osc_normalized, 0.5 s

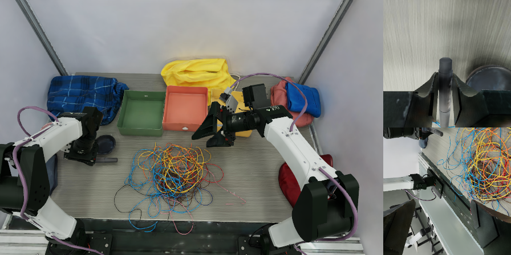R 286 -84 227, 13 85 -51, 16 -52 -84, 79. L 282 333 52, -2 45 -89, 100 5 0, 19. Camera -92 -34 866, 55 -1 -84, 1 -100 2

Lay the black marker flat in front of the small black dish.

[0.000, 0.000, 0.000, 0.000, 0.000, 0.000, -0.72, 0.000, 0.010, -0.106, 0.000, 0.005, 0.000, 1.00]
